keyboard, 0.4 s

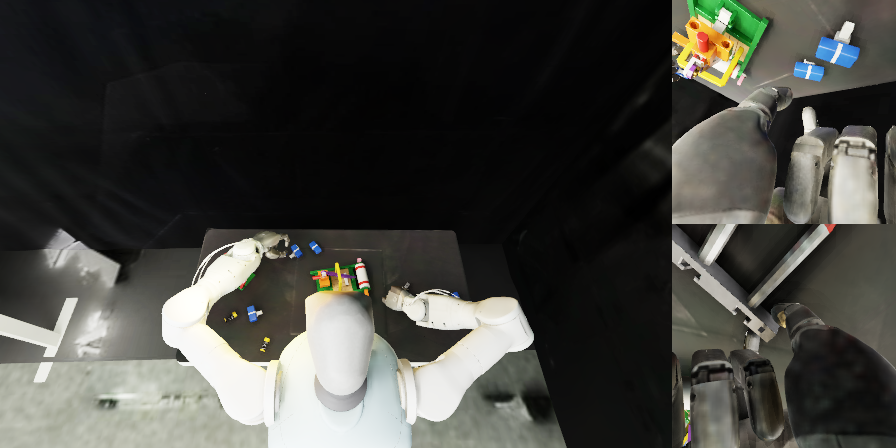R 266 1353 474, 18 94 31, 78 6 -62, 25, tips -37 -79 201, -32 -108 200, -18 -76 102, 2 -77 94, 20 -85 82. L -188 1216 653, 44 89 6, -2 -6 100, 20, tips -45 85 194, -43 112 194, -20 77 100, 0 79 94, 18 86 83. Camera 1366, 1 84 54, 100 -1 0

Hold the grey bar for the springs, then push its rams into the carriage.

R> x1 L> z4
